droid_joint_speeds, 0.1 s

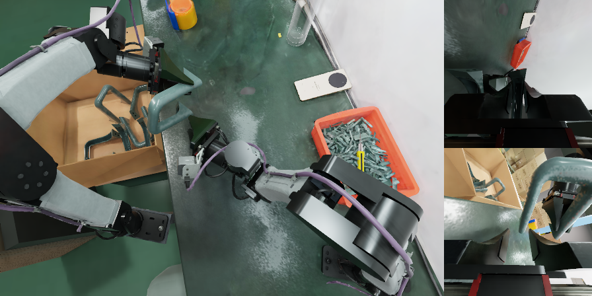R joints 61 128 57 71 -9 -61, 282 178 94, 35 94 -1, 45 -16 88, 47. L joints 5 104 78 -48 59 -38, 354 183 183, 22 -84 -49, 44 -36 82, 24. Camera 86 14 610, 27 13 -95, 17 -98 -8

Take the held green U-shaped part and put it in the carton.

[-0.02, -0.04, -0.09, 0.08, 0.00, 0.03, 0.47, 0.39, -0.15, -0.20, 0.12, -0.09, 0.12, 1.00]
